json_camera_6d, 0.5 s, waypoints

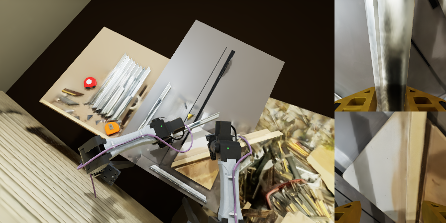R 213 159 866, 5 13 99, 24 96 -14, 56. L -17 133 938, 5 26 96, 38 89 -26, 22. Camera 1017, 0 -25 -97
{"right": {"position": [0.213, 0.159, 0.866], "rotation": [0.969, -0.246, -0.019, 0.241, 0.960, -0.142], "gripper": 0.056}, "left": {"position": [-0.017, 0.133, 0.938], "rotation": [0.923, -0.380, 0.055, 0.380, 0.887, -0.261], "gripper": 0.022}}

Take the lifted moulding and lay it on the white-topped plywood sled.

{"right": {"position": [0.200, 0.137, 0.912], "rotation": [0.961, -0.275, -0.039, 0.264, 0.948, -0.180], "gripper": 0.056}, "left": {"position": [0.012, 0.167, 0.942], "rotation": [0.948, -0.304, 0.095, 0.318, 0.919, -0.234], "gripper": 0.000}}
